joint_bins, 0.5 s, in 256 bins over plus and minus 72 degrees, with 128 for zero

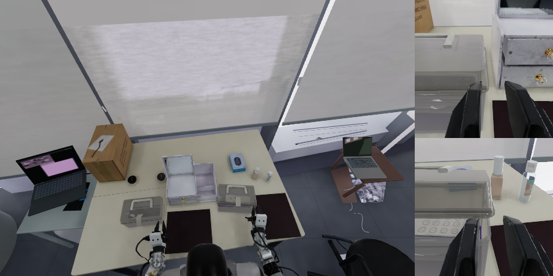R joints 16 -40 4 -20 40 -5 -18, 292 -266 106, 99 -14 -8, -14 -99 1, 20. L joints 34 51 -5 -38 -38 -10 26, 246 217 113, 100 2 -9, 2 -100 0, 19. Camera -46 6 1071, 65 -4 -76, -7 -100 0

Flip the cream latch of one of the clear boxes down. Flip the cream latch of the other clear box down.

138 126 126 120 128 128 127 65 128 128 128 128 128 128 128 65
